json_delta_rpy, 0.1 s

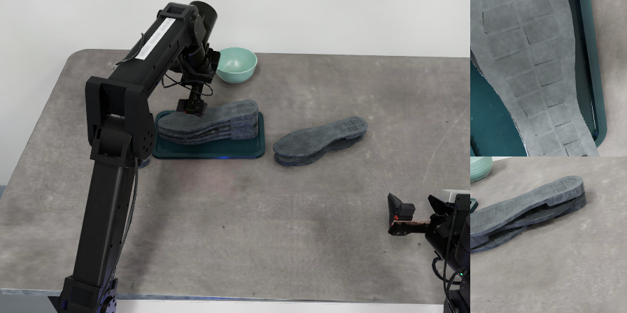R 235 -255 116, 93 26 -26, 19 -94 -29, 88. L 505 148 136, 31 -9 -95, 93 -18 32, 86. Camera -318 63 822, 68 1 -73, 2 -100 0

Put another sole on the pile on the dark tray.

{"left": {"position": {"x": 2.6, "y": 10.6, "z": -1.8}, "rotation": {"roll": 1.8, "pitch": -0.2, "yaw": -3.6}, "grip": 1.00}}
